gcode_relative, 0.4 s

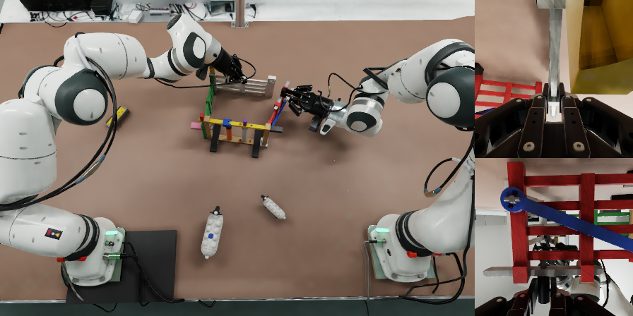R 508 -154 141, 44 90 -1, -90 44 0, 20. L 597 -2 101, -8 -64 -77, 99 -13 1, 15. Camera -85 30 1055, 34 0 -94, -1 -100 0

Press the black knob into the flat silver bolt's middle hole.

T1 G91 G1 X-12.1 Y8.9 Z3.0 A-0.2 B-0.4 C0.3 S19.7
T2 G91 G1 X-1.4 Y-2.4 Z0.1 A0.0 B-0.1 C-0.3 S0.3
